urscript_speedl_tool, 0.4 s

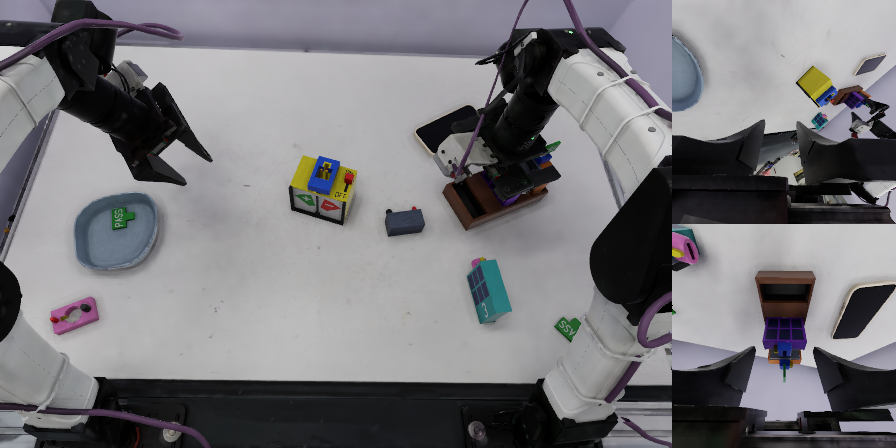R 306 586 399, 1 100 0, -41 1 91, 95. L -201 538 359, 39 90 19, 75 -43 49, 53. Camera 698, 3 90 44, 100 -3 0

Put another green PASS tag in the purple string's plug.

speedl(in_tool([0.001, 0.001, -0.001, 0.00, 0.00, 0.00]), a=5) # right
rq_move(0) # right
speedl(in_tool([0.116, -0.146, 0.003, 0.35, 0.31, -1.32]), a=5) # left
rq_move(125) # left
